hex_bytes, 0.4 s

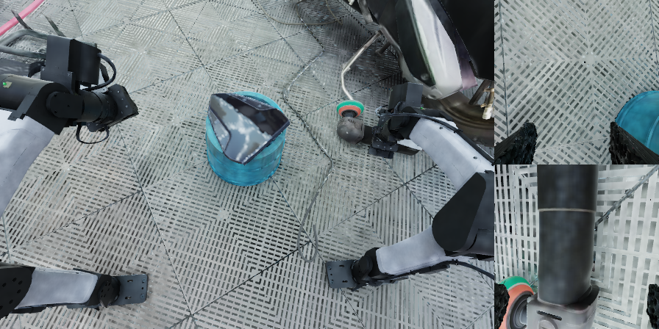R 456 631 370, 34 88 34, -23 43 -88, 93. L -279 483 340, 0 84 54, 90 -23 37, 51. Camera 744, 4 92 39, 100 -4 0

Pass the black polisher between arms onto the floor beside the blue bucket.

8047FE8007F38047FF00080080080080080080073B
